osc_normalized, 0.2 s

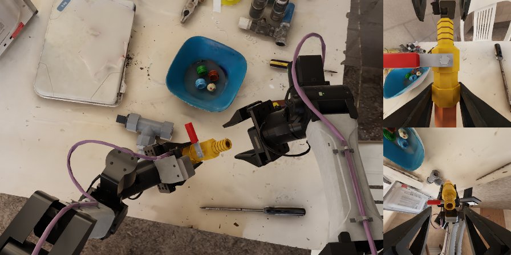R 329 -40 175, -17 65 -74, -82 -51 -26, 58. L 304 39 87, 56 -76 -32, -82 -50 -26, 40. Camera 142 12 990, 23 4 -97, 17 -99 0

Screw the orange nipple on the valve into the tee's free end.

[-0.027, 0.055, -0.089, 0.025, 0.024, -0.002, -0.29, 0.000, 0.000, 0.000, 0.000, 0.000, 0.000, 1.00]
